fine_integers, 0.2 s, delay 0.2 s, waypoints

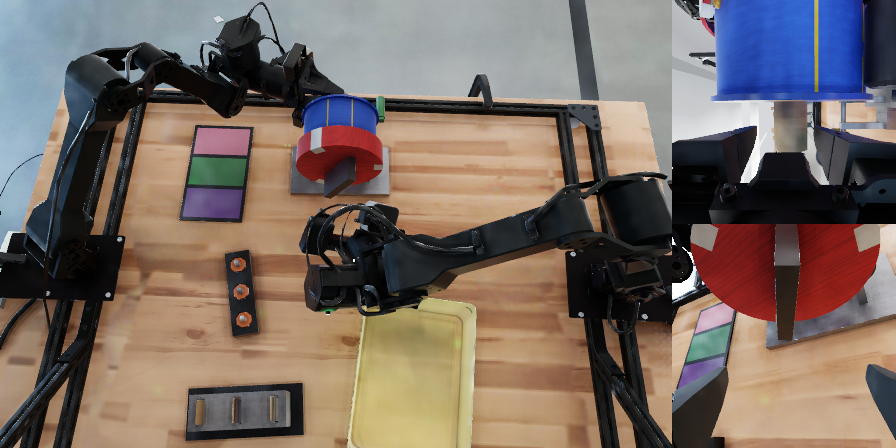R 64 -4 127, 76 33 -56, 3 -88 -47, 80. L 289 18 131, -32 -95 0, 1 0 -100, 51. Camera -232 -10 863, 37 3 -93, 4 -100 -1
6416,-408,12742,-24214,2419,-11302,7980,28898,1817,13139,-3502,-20490,20527,5111

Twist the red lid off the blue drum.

6407,-359,12794,-24224,2442,-11261,7980,28886,1796,12993,-3561,-20466,20596,0
